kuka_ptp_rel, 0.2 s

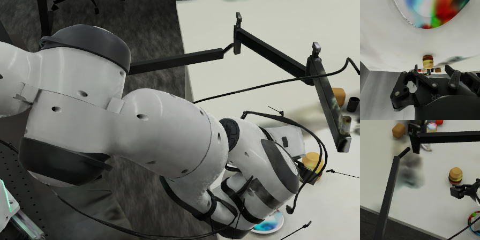R joints 20 71 47 -94 -138 187 67, 678 -164 876, 74 23 -63, -27 96 3, 88. Camera 7 -872 1614, 39 74 -55, 88 -47 0

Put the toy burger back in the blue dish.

PTP_REL {A1 0.77, A2 -0.21, A3 -0.16, A4 0.31, A5 0.04, A6 -0.40, A7 0.00}
GRIP(88.0)
